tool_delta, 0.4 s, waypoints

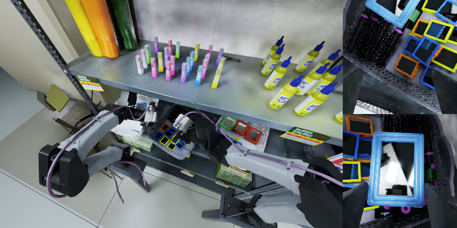R 83 571 360, -46 43 78, 61 -49 63, 73. L -71 556 396, 88 46 10, -12 44 -89, 87. Camera 700, 0 79 62, 100 0 0

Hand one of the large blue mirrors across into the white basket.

R464557496468482537459 L444454477543481460500
